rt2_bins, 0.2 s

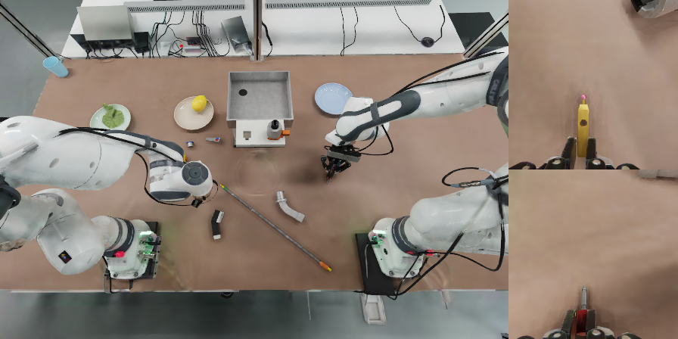R 263 -315 19, -56 14 -82, 25 97 -1, 11. L 167 245 40, 6 17 -98, 92 -39 -1, 9. Camera -54 20 937, 35 1 -94, -1 -100 -1

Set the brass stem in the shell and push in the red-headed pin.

0 128 128 128 128 128 129 254 132 124 145 123 129 129 254
